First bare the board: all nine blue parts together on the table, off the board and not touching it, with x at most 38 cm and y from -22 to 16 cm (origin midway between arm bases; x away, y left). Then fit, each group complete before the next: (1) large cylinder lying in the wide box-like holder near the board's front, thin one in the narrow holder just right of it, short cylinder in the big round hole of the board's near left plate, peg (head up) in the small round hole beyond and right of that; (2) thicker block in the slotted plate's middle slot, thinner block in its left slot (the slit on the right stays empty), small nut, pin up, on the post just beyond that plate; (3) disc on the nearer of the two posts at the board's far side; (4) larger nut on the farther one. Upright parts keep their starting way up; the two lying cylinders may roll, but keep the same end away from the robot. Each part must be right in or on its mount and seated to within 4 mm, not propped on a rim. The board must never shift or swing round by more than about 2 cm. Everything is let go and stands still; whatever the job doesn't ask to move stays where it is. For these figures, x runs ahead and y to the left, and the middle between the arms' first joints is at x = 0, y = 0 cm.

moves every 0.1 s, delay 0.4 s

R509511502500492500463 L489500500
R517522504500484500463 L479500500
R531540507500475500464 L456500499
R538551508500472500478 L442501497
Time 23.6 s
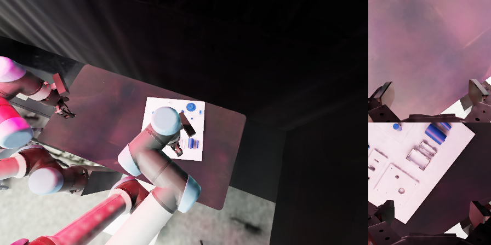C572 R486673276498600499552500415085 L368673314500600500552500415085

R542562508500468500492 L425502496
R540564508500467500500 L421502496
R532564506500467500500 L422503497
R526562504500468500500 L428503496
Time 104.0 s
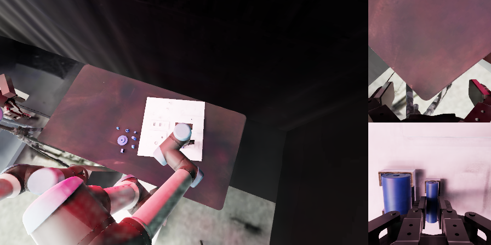C572 R497737286500600500600500492019 L318673312500600500552500415085

R429482517
R424492519
R419499520
R420500520
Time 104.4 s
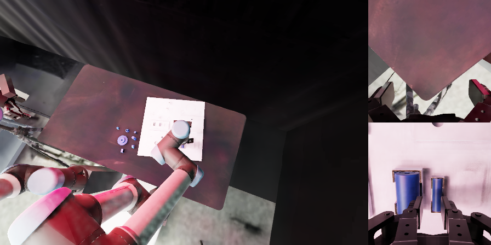C572 R489728288499600500600501492022 L318673312500600500552500415085

R420500519
R420500519
R423502518
R427506517
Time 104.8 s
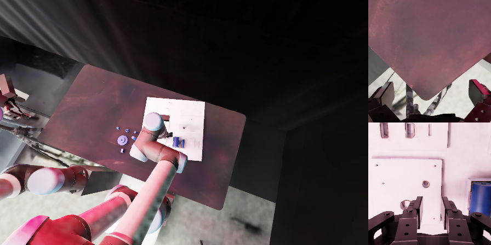C572 R460726295499600500600501492022 L318673312500600500552500415085

R449514512
R469521507
R490516503
R496507501
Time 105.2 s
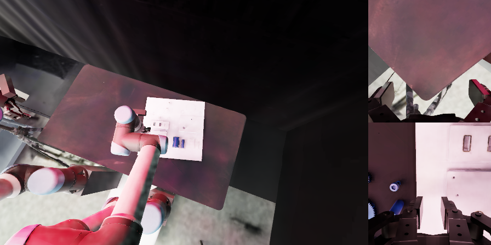C572 R432727301500600500600500492022 L318673312500600500552500415085

hold
hold
R501510499500500499506
R501520499500500499506
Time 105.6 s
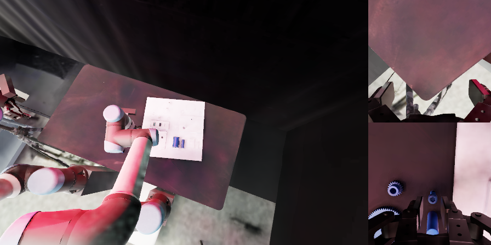C572 R424732303500600500600500492022 L318673312500600500552500415085

R501520498500500500505
R501513498
R501505498
R501503499
hold
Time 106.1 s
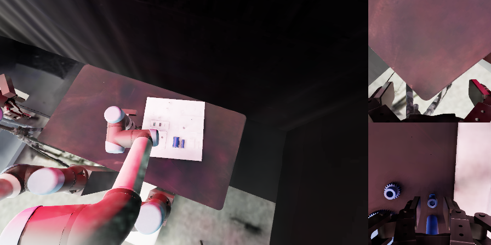C572 R424737303500600500600500492028 L318673312500600500552500415085

hold
hold
hold
R500500500500500500472
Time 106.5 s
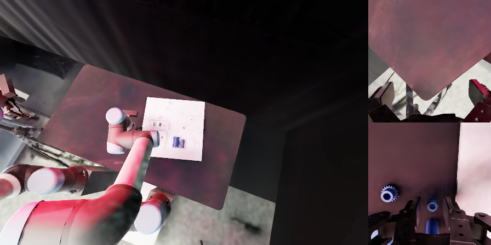C572 R424738303500600500600500492027 L318673312500600500552500415085

R500500500500500500472
R500499500500500500473
R500499500500500500487
R501483500500500500489
R502467500500500500489
R523454497500500500489
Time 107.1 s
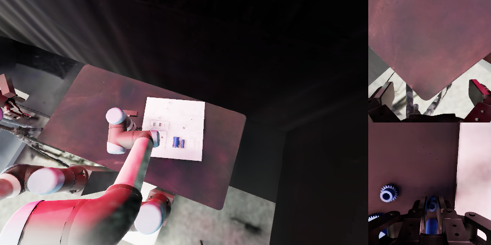C572 R424738303500600500600500492011 L318673312500600500552500415085

R543454493
R567469490
R576486488
R579505487
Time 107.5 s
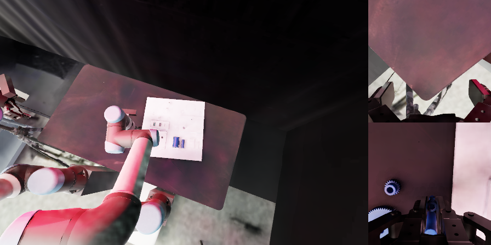C572 R426729302500600499600500493011 L318673312500600500552500415085

R574511487
R549522491
R527528495
R507524499
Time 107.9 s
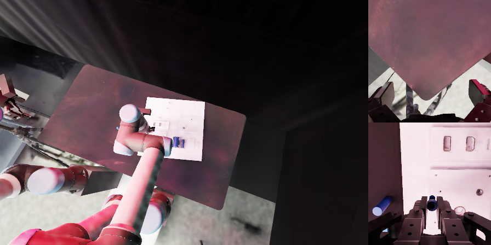C572 R453722298500600499600500492011 L318673312500600500552500415085

R503516500
R500506500
R500503500
hold
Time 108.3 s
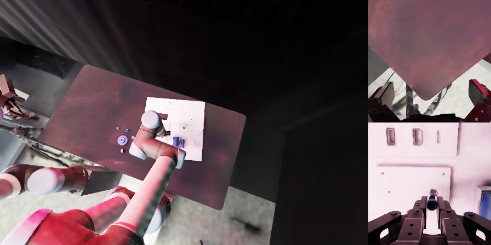C572 R466731296500600500600500492011 L318673312500600500552500415085

hold
hold
R499500500
R499500499
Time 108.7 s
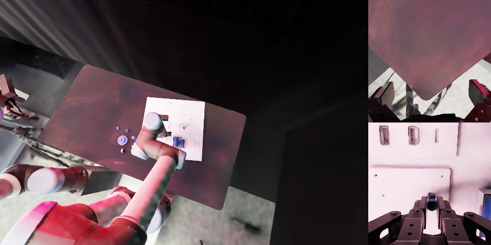C572 R466733295500600500600500492011 L318673312500600500552500415085

R499501499
R499501500
R499502500
R499502500
R499503500
R500503500
R499503500
R499503500
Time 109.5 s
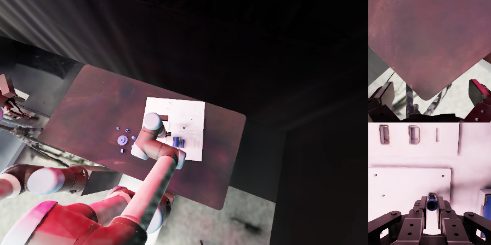C572 R466733295500600500600500492011 L318673312500600500552500415085

R499503500
R500503499
R500503499
R500503499
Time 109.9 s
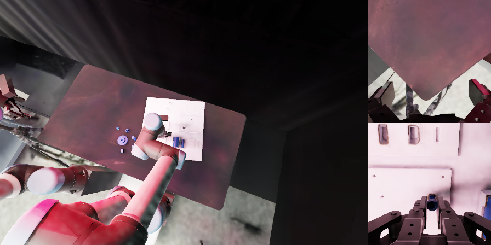C572 R466734296500600500600500492011 L318673312500600500552500415085

R499503500
hold
hold
hold
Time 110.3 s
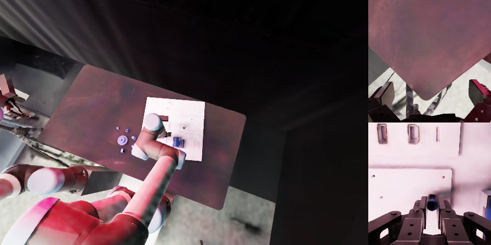C572 R466735295500600500600500492011 L318673312500600500552500415085

hold
R500500500500500500520
R500500500500500500520
R500489500500500500520
R500478500500500500513
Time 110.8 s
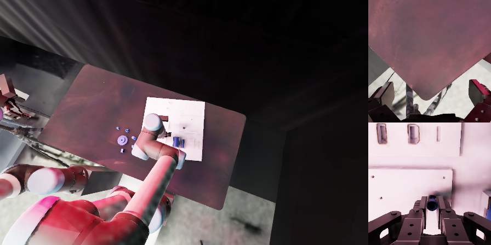C572 R465736295500600500600500492011 L318673312500600500552500415085

R478472499
R457474499
R434484499
R429491499
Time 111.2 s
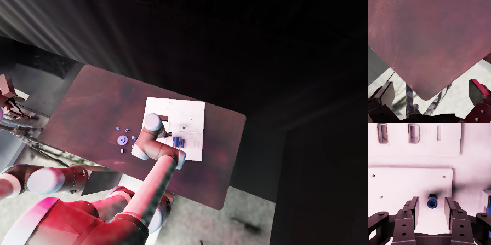C572 R465733295500600499600500492031 L318673312500600500552500415085

R428498498
R432498499
R448500500
R462500501
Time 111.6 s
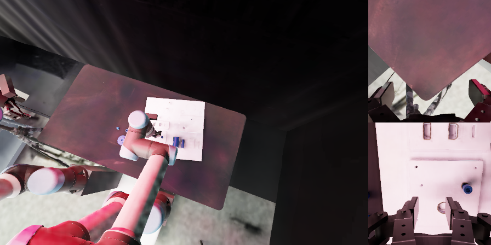C572 R445726294500600499600500492032 L318673312500600500552500415085

R483500501
R493499501
hold
hold
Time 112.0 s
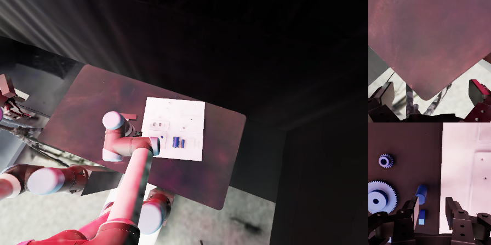C572 R425727293500600499600500492032 L318673312500600500552500415085

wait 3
R500508501
R501516501
R501521500
R501518499
R501514499
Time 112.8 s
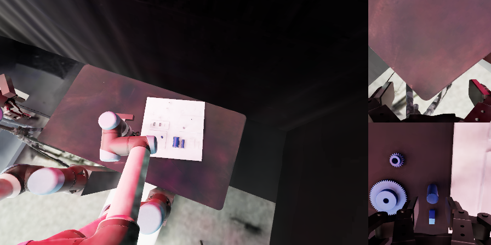C572 R423727293500600500600500492032 L318673312500600500552500415085

R501510499
R501506499
R501504498
R501502498
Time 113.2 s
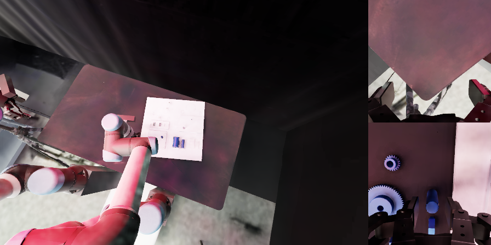C572 R424733294500600500600500492032 L318673312500600500552500415085

R500502498
R500502499
hold
hold
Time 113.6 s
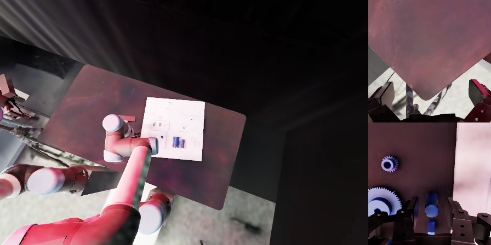C572 R424735294500600500600500492032 L318673312500600500552500415085

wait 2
R500500499500500500468
R500500499500500500468
R500499499500500500469
R500499500500500500483
R501488499500500500486
R501476500500500500486
R517464497500500500486
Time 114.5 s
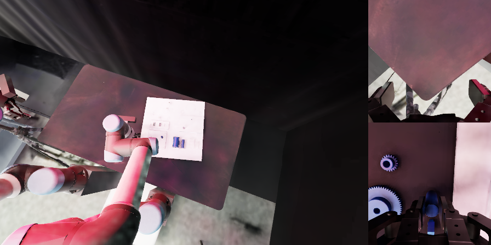C572 R424735293500600500600500492014 L318673312500600500552500415085

R533462495
R554474491
R562489489
R563503488
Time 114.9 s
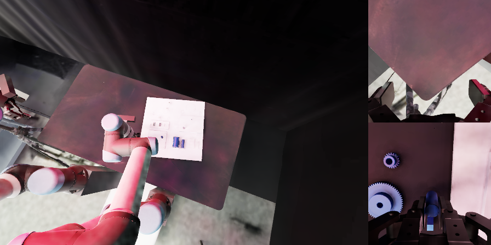C572 R425728293500600499600500492014 L318673312500600500552500415085

R558506488
R539513492
R523518495
R507517498
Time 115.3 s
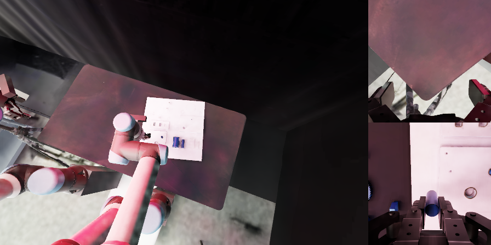C572 R446722289500600500600500492014 L318673312500600500552500415085

R503513499
R500506500
R500503500
hold
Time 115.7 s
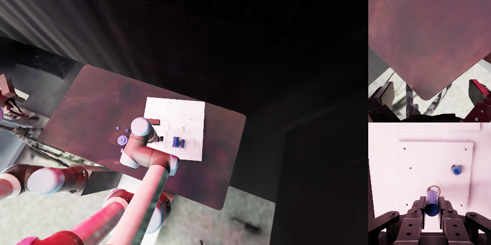C572 R457728287500600500600500492014 L318673312500600500552500415085

hold
R500501498
R499501498
R500501498
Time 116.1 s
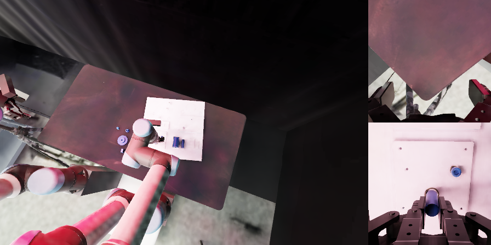C572 R457729287500600500600500492014 L318673312500600500552500415085

R500501499
R500502500
R500502500
R500503500
R500503500
R500503500
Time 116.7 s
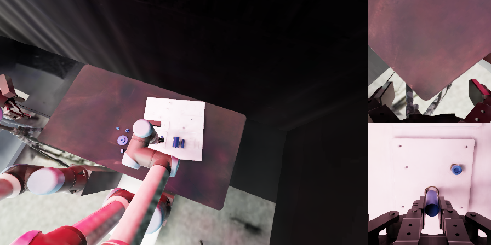C572 R457730287500600500600500492014 L318673312500600500552500415085

R499503500
R499503500
R500503500
R500503500
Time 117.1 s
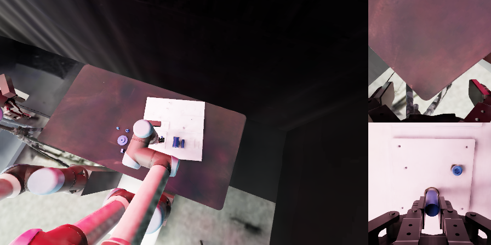C572 R457731287500600500600500492014 L318673312500600500552500415085

R500503500
R500503500
R500502499
hold
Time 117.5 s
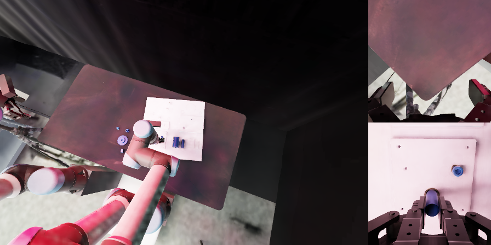C572 R457732287500600500600500492014 L318673312500600500552500415085

hold
hold
hold
R500500500500500500514
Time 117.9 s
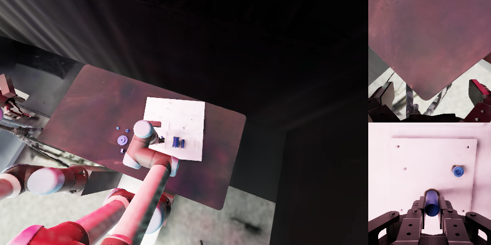C572 R457732287500600500600500492014 L318673312500600500552500415085

R500499500500500500513
R500489500500500500513
R500479501500500500507
R481473497
R461474493
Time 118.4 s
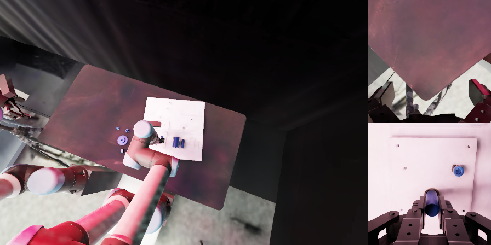C572 R457733286500600500600500492020 L318673312500600500552500415085

R439484487
R431494486
R425501484
R425501484
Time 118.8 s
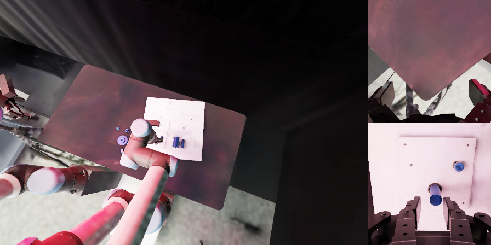C572 R451725285500600499600500492027 L318673312500600500552500415085

R431507485
R437514487
R460521492
R478523496
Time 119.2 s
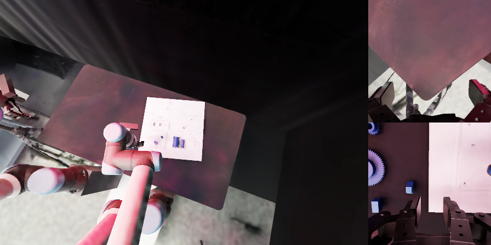C572 R425724279500600499600500492027 L318673312500600500552500415085

R494515499
R496506499
R499500500
hold
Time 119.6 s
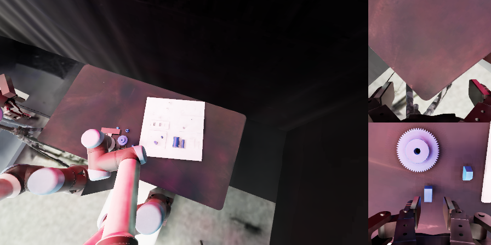C572 R409731275500600500600500492027 L318673312500600500552500415085

hold
R499511500500501500500
R500523500
R500523500
R500514500
R499504500
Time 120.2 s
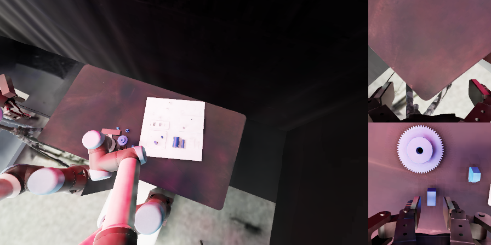C572 R408733275500600500600500492027 L318673312500600500552500415085

R500502499
hold
hold
hold
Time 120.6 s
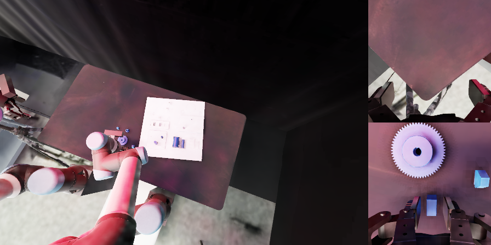C572 R408739275500600500600500491027 L318673312500600500552500415085

hold
R500499500501500500473
R500499500501500500473
R500499500500500500473
R499499500500500500487
R500486501500500500489
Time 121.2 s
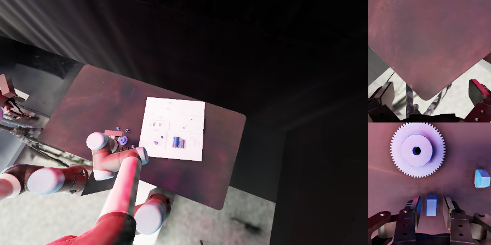C572 R408739275500600500600500491026 L318673312500600500552500415085

R501473502500500500489
R519466515500500500489
R536470528
R552482541
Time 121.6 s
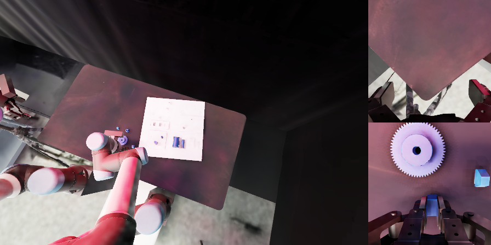C572 R408738275500600500600500491011 L318673312500600500552500415085

R556492544
R560499546
R560499547
R560499547
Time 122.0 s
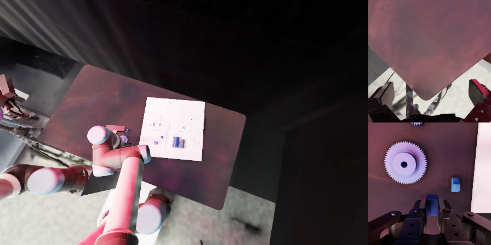C572 R419728283500600500600500491010 L318673312500600500552500415085

R559499547
R557501544
R553503541
R538511529500499500490
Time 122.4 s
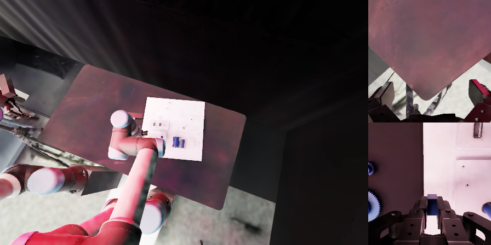C572 R440727300500600500600500491010 L318673312500600500552500415085

R525516519
R510516508
R505512504
R501506501
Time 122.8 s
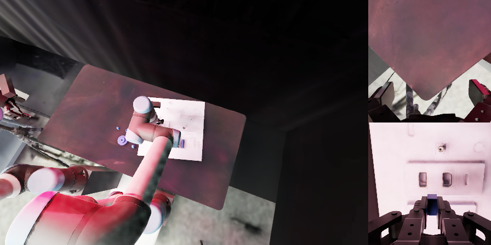C572 R459729314500600500600500492010 L318673312500600500552500415085

R501503501
hold
hold
hold
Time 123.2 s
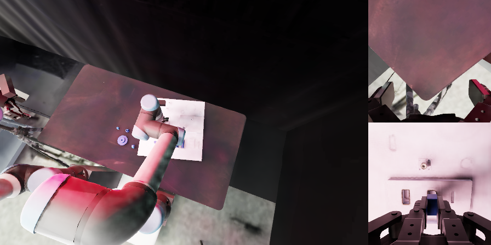C572 R461733316500600500600500492010 L318673312500600500552500415085

hold
R500501499
R500502499
R500503499
R500503500
R500503499
R500503499
R500503499
R499503499
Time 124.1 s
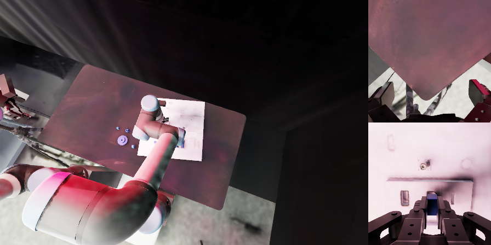C572 R462734316500600500600500492010 L318673312500600500552500415085

R499503499
R499503499
R500503499
R499503499
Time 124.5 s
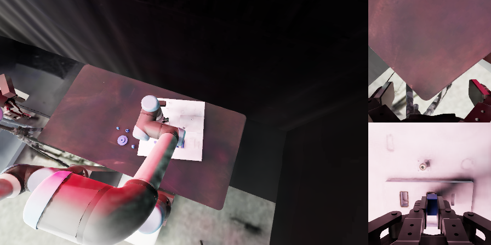C572 R462735316500600500600500492010 L318673312500600500552500415085

R499504499
R499504499
R499504499
R499503499
